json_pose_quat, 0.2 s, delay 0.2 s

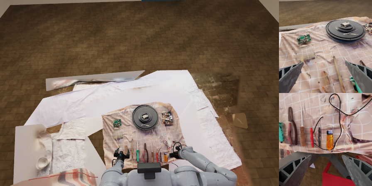R 161 -261 152, 1 34 -94, 0 -94 -34, 59. L 238 196 196, 78 -12 -62, -15 -99 0, 83. Camera 58 39 1578, 49 -1 -87, -4 -100 -1
{"right": {"position": [0.161, -0.261, 0.152], "rotation": [0.175, -0.985, -0.002, -0.004], "gripper": 0.059}, "left": {"position": [0.238, 0.196, 0.196], "rotation": [0.033, 0.897, -0.067, 0.436], "gripper": 0.083}}

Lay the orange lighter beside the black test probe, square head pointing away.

{"right": {"position": [0.160, -0.264, 0.153], "rotation": [0.176, -0.984, -0.004, -0.003], "gripper": 0.060}}
